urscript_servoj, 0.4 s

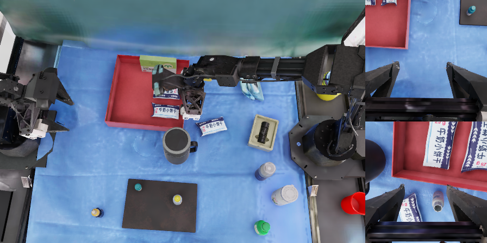R joints -18 19 11 12 52 -28, 101 -33 87, -10 21 -97, 99 8 -9, 56. L joints 1 -54 49 -1 62 2, 1 261 236, 1 -53 -85, -100 1 -2, 64. Camera -272 -29 942, 35 0 -94, 3 -100 1
servoj([-0.3220, 0.3346, 0.1942, 0.2073, 0.9130, -0.4875]) # right
rq_move(50) # right
servoj([0.0133, -0.9498, 0.8568, -0.0119, 1.0874, 0.0331]) # left
rq_move(19) # left

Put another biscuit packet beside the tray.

servoj([-0.2646, 0.5016, -0.0143, 0.0499, 0.9125, -0.2113]) # right
rq_move(15) # left
